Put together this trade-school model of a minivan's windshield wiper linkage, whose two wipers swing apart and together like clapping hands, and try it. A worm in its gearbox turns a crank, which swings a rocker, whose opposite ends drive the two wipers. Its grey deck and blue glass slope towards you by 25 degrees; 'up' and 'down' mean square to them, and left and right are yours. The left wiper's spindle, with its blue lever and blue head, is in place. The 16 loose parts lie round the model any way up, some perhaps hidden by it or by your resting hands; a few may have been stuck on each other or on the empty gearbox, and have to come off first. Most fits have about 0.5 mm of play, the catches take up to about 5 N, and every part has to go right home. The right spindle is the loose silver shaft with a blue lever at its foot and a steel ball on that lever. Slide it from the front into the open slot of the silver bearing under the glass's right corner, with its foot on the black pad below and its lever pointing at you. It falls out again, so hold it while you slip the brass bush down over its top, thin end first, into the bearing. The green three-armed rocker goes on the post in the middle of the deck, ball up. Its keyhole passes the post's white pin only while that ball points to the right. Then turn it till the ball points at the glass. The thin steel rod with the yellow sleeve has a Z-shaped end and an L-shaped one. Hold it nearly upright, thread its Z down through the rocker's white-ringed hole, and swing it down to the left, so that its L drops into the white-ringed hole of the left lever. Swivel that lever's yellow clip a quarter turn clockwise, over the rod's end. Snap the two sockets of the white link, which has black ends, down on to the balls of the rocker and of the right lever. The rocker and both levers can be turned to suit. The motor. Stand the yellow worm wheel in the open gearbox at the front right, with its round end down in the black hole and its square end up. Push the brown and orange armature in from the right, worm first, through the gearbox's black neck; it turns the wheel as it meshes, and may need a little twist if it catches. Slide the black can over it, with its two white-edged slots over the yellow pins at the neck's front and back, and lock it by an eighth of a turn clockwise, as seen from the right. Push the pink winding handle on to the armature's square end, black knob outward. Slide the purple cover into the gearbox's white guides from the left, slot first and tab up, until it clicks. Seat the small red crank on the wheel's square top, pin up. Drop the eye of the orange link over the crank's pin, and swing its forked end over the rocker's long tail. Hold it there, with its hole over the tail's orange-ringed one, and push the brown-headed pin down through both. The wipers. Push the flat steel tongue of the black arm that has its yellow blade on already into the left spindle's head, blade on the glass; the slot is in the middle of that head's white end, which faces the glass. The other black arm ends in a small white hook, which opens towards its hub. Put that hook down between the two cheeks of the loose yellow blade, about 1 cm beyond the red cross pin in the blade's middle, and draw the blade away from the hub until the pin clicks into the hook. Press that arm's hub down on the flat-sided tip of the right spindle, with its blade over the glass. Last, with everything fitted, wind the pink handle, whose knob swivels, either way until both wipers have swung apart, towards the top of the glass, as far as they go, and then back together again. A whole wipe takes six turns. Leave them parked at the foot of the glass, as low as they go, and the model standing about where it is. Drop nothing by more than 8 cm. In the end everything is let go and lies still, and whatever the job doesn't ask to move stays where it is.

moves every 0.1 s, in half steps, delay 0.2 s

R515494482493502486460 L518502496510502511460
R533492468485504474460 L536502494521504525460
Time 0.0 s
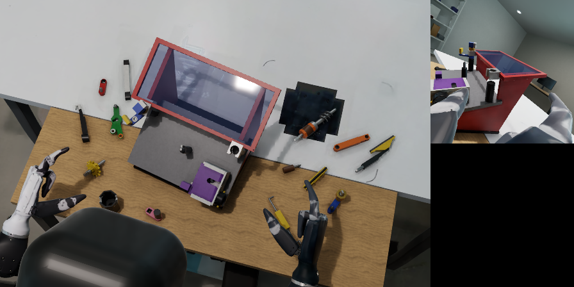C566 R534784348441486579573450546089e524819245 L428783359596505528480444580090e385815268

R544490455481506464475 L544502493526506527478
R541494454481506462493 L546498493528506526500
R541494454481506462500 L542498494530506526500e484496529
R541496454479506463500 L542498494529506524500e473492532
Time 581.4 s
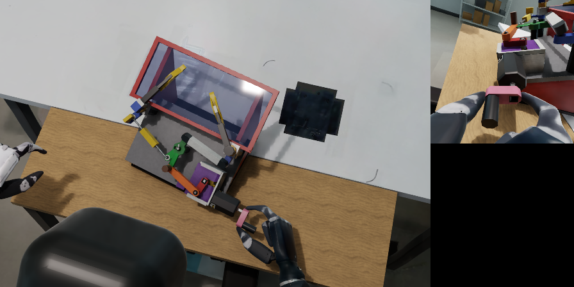C566 R515811346419528552543468584040e531818242 L413775363564569535518443580036e354794279

R489498504
R489498506
R489498506
R489498504
R489498504
R489498506
R489498506
R489498504
R489498506
R489498506
R489498504
R487496505
R482494504501496502490
R480494503
R478492503503494503490
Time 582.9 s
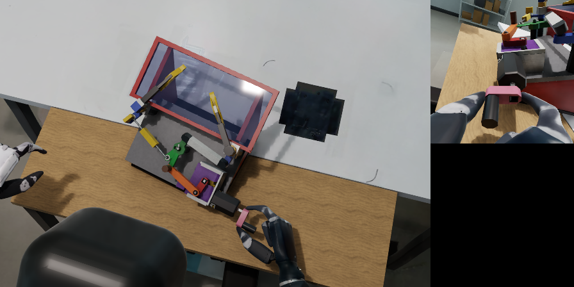C566 R515811346419528552544468584040e531818242 L413775363564569535518443580036e354794279

R478492503503494503490
R476494504503494503490
R476494504501494504490
R478494503501494502490
R478492503501494502490
R476492504503494503490
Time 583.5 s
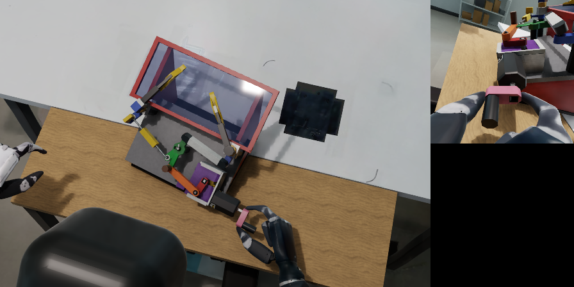C566 R515811346419528552544468584040e531818242 L413775363564569535518443580036e354794279

R476492504503494503490
R478492503501494502490
R478492503501494502490
R478492503503494503490
R476492504503494503490
R478492503501494502490
R478494503501494502490
R478494503503494501490
R476492504503494501490
R482494504
R489496504501496502490
R494498502501498502490
R499500503
R497500503493498504490
R494498502486498509490
R494494502482500510490
R494494502482500510490
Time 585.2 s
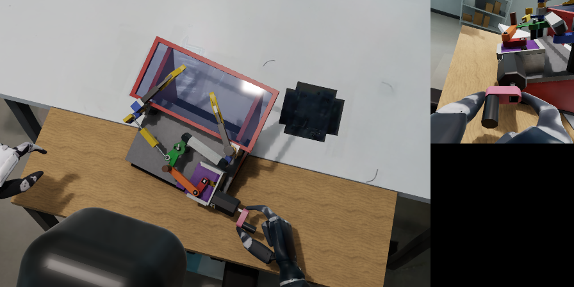C566 R515811346418527551544472585040e531818243 L413775363564569535518443580036e354794279

R496494501484498510490
R498494501484498510490
R498494501484498508490e488502521
R498494501484498508490e482504523
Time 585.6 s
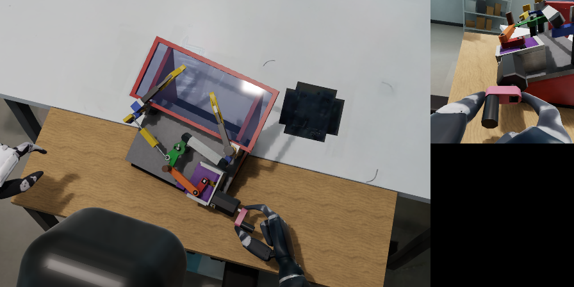C566 R514810346416527548545486588040e531818245 L413775363564569535518443580036e354794279

R491496505496500506490
R489496506506500500490
R492500503
hold
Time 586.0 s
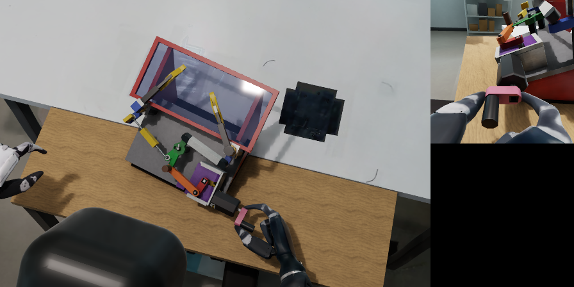C566 R514810346415527545545494589040e529818248 L413775363564569535518443580036e354794279

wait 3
R498500501
R497500503
R495500504
R495500504e472504512
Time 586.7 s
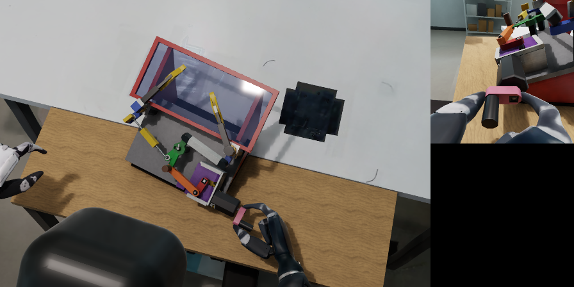C566 R513810346415527546545493589040e528819248 L413775363564569535518443580036e354794279

R492498503e467504514
R484494503499498504490
R482494502501496504490
R484494501501494504490
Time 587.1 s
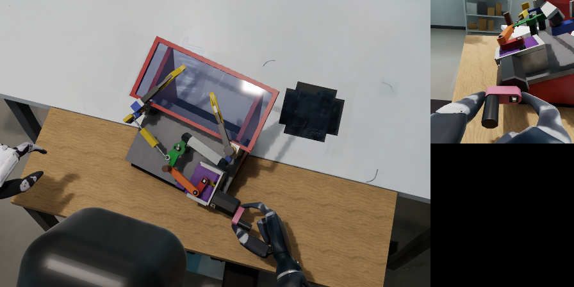C566 R512810347415528546545492589040e524819249 L413775363564569535518443580036e354794279

R485494501e475502513
R485494501e475502513
R484492501
R485494501
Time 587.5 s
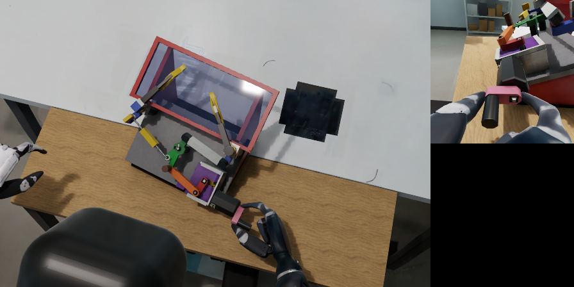C566 R512810347415527545545493589040e522819250 L413775363564569535518443580036e354794279

R486494503
R486494503
R485494501
R485494501
R486494503
R486494503
R485494501
R485494501
R485494501
R492496501502498499514
R496498501500500500509
R498500501500500500515
R502500499499500498513e476500510
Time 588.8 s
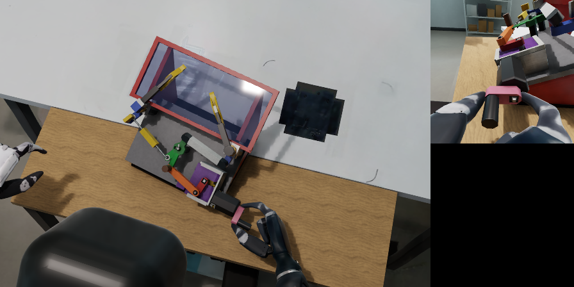C566 R512810347415527546545493589040e520819250 L413775363564569535518443580036e354794279

R509500497499500498508e474500511
R502496495
R504498492
R511500488
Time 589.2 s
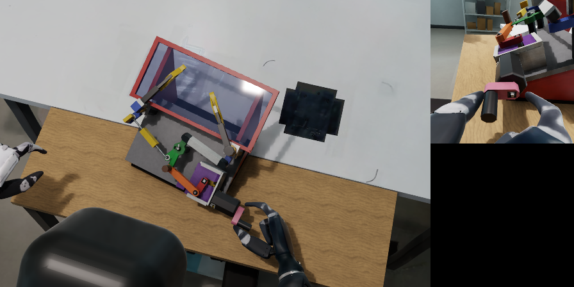C566 R514810346416528546546493589049e518820251 L413775363564569535518443580036e354794279

R507500489e487500500
R504502486502500499492e480500496
R493500486504500501492
R491502486
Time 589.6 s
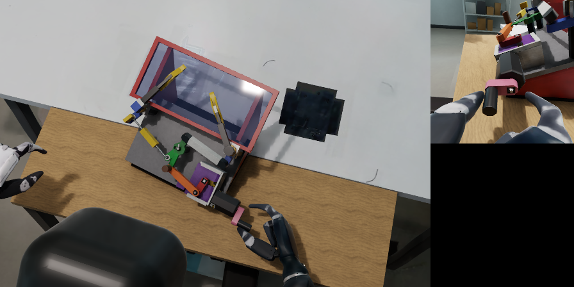C566 R516810345416528547546492588049e517820251 L413775363564569535518443580036e354794279

R495504485502500499494
R497502486504500499495
R498502488
R497502492e489500498
